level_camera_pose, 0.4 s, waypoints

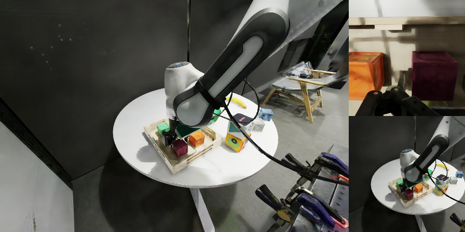R 4 428 391, -1 100 1, -84 0 -54, 80. Camera 476, -2 57 82, 100 4 0
R501607348499600501416500446080

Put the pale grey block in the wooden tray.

R512583350500600500412500453080
